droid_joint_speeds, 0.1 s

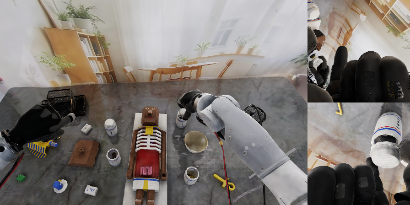R joints -58 -62 52 -79 -69 -5 30, 577 -155 97, -1 25 -97, -100 0 0, 42, tips -23 -122 219, -8 -170 204, -6 -114 116, 1 -118 100, 4 -112 83. L joints 115 -34 -98 -109 88 -16 31, 434 271 231, 43 -24 -87, 71 -51 49, 38, tips -21 144 197, -11 184 190, -14 134 98, -5 130 90, 3 129 80. Camera 98 -12 714, 66 -1 -75, -1 -100 0

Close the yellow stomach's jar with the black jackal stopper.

[0.07, 0.07, 0.08, -0.24, 0.11, -0.03, 0.28, 0.79, 0.000, 0.000, 0.000, 0.000, 0.000, 0.000, 0.000, 0.000, 0.000, 0.000, 0.000, 0.000, 0.000, 0.000, 0.000, 0.00, 0.00, 0.00, 0.00, 0.00, 0.00, 0.00, 0.57, 0.000, 0.000, 0.000, 0.000, 0.000, 0.000, 0.000, 0.000, 0.000, 0.000, 0.000, 0.000, 0.000, 0.000, 0.000]
